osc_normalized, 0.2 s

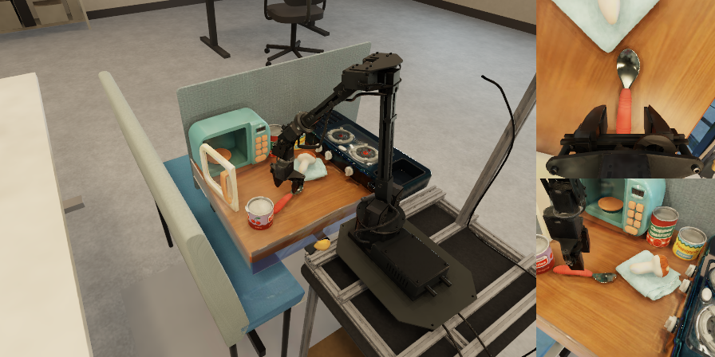R 250 70 61, 3 -7 -100, -88 -47 0, 40. Camera -306 438 664, 66 -37 -66, -49 -87 0

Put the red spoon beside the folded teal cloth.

[-0.025, 0.039, -0.001, 0.058, 0.052, -0.032, -0.55]
